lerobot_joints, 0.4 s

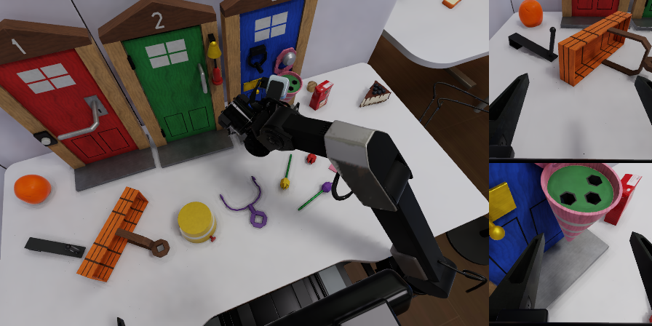R joints 35 134 -110 36 -65 55, 477 -180 147, 70 -64 -33, -66 -75 5, 69. L joints 2 0 0 2 1 1, 125 337 107, 100 4 -7, 4 -100 -2, 94. Camera 66 70 677, 46 -16 -88, -34 -94 0
{"right_j1.pos": 35.2, "right_j2.pos": 134.0, "right_j3.pos": -109.9, "right_j4.pos": 36.4, "right_j5.pos": -64.8, "right_j6.pos": 55.0, "right_grip.pos": 74, "left_j1.pos": 1.8, "left_j2.pos": 0.5, "left_j3.pos": 0.2, "left_j4.pos": 2.4, "left_j5.pos": 1.1, "left_j6.pos": 0.9, "left_grip.pos": 100}

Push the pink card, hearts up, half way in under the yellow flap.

{"right_j1.pos": 29.4, "right_j2.pos": 116.0, "right_j3.pos": -83.6, "right_j4.pos": 25.2, "right_j5.pos": -41.5, "right_j6.pos": 32.6, "right_grip.pos": 72, "left_j1.pos": 1.8, "left_j2.pos": 0.5, "left_j3.pos": 0.2, "left_j4.pos": 2.4, "left_j5.pos": 1.1, "left_j6.pos": 0.9, "left_grip.pos": 100}
